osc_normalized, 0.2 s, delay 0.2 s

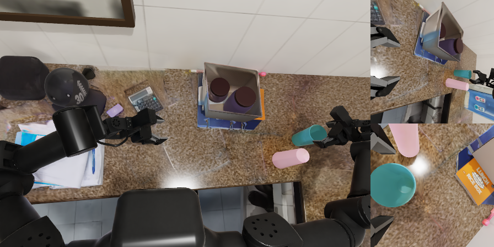R 356 -703 149, 22 21 -95, 71 -71 0, 106. L 350 -8 242, 13 -75 -64, -98 -18 0, 60. Camera 161 -7 992, 27 -11 -96, -3 -99 11

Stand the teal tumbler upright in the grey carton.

[0.007, 0.006, -0.023, 0.000, 0.000, 0.000, -0.92, 0.000, 0.000, 0.000, 0.000, 0.000, 0.000, -0.13]
